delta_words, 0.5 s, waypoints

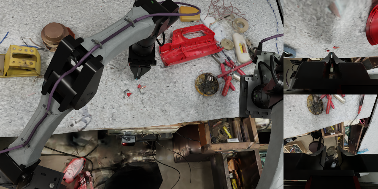R 367 664 220, 16 94 31, 99 -15 -7, 39. L 86 792 369, -3 100 -3, 100 3 -3, 5. Camera 843, 12 93 35, 99 -13 0

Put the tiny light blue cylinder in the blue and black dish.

R right 0 open 1 L left 188 up 29 near 21 tipaway 3 cw 19 tipright 2 close 3
